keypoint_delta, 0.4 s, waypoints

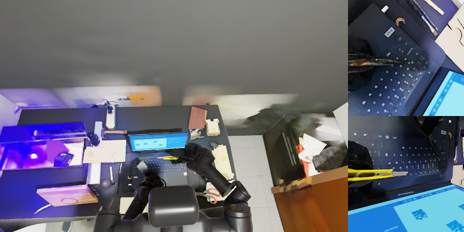R -15 1421 360, -58 81 10, 4 -9 99, 27. L -175 1422 248, -29 91 30, 72 0 69, 15. Camera 1467, 0 90 43, 100 0 0

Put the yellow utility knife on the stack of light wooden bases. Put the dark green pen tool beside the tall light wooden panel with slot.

R500493500501498517500501483 L501491499488499490510499510
